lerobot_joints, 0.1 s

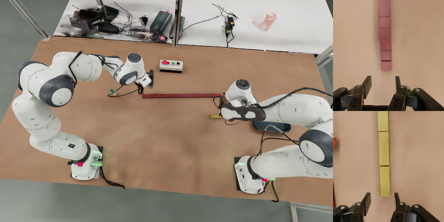R joints 21 -7 8 -158 5 151 112, 340 -330 102, -1 1 -100, -100 -9 0, 47. L joints -12 18 -23 -127 14 142 41, 460 217 96, 0 0 -100, -100 -9 0, 48. Camera -141 14 1178, 39 1 -92, 8 -100 2
{"right_j1.pos": 21.4, "right_j2.pos": -7.3, "right_j3.pos": 8.4, "right_j4.pos": -158.1, "right_j5.pos": 4.7, "right_j6.pos": 151.5, "right_j7.pos": 111.6, "right_grip.pos": 54, "left_j1.pos": -12.3, "left_j2.pos": 17.9, "left_j3.pos": -22.7, "left_j4.pos": -127.1, "left_j5.pos": 14.0, "left_j6.pos": 142.1, "left_j7.pos": 41.0, "left_grip.pos": 54}

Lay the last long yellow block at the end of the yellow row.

{"right_j1.pos": 21.0, "right_j2.pos": -6.9, "right_j3.pos": 8.6, "right_j4.pos": -158.3, "right_j5.pos": 4.7, "right_j6.pos": 151.9, "right_j7.pos": 111.6, "right_grip.pos": 54, "left_j1.pos": -12.3, "left_j2.pos": 17.9, "left_j3.pos": -22.7, "left_j4.pos": -127.1, "left_j5.pos": 14.0, "left_j6.pos": 142.1, "left_j7.pos": 41.0, "left_grip.pos": 54}
